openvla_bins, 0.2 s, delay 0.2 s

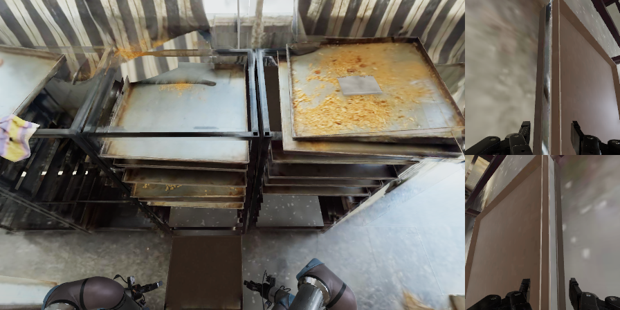R 94 755 1411, -69 5 72, 68 39 63, 48. L -435 759 1409, 70 4 71, 67 -40 -63, 50. Camera 1674, -1 -53 -85

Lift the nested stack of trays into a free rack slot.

120 133 134 128 128 128 139 138 133 135 128 128 128 145
